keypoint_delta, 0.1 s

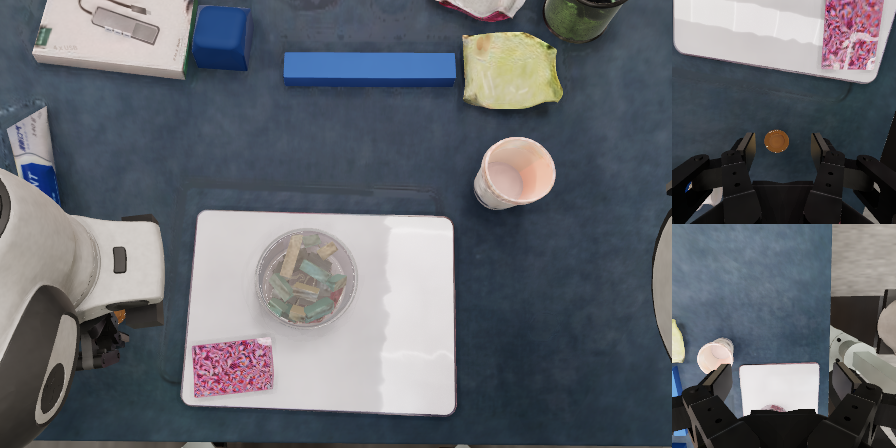R 245 476 122, 1 100 -2, -4 -2 -100, 85. L -226 719 123, -1 100 0, 12 0 -99, 50. Camera 781, 0 96 28, 100 0 0

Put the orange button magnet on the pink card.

L490507504501501495501501504
